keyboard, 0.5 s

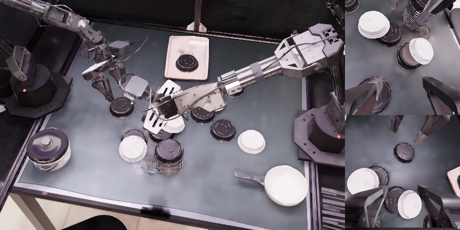R -64 861 668, -41 77 49, 44 -30 85, 54. L -165 863 736, 41 77 -49, -45 -30 -84, 54. Camera 982, 0 80 60, 100 0 0

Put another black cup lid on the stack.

R> a32 f40 w56 L> a52 f42 w54
